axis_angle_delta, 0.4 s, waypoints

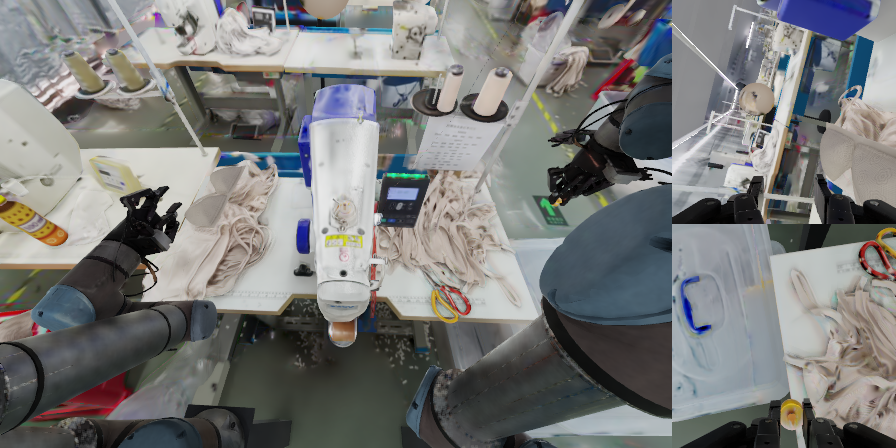R 544 -528 235, 0 1 -100, 16 99 1, 19. L 483 438 288, 98 -3 -19, -19 -20 -96, 44. Camera 77 -1 754, 59 5 -81, 4 -100 -3

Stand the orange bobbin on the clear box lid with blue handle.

right position: -9.3 -11.7 -13.9; rotation: 0.00 0.11 -0.99 3.9; gripper: 0.0
left position: 0.0 0.0 0.0; rotation: 0.01 0.99 -0.14 0.1; gripper: 4.4
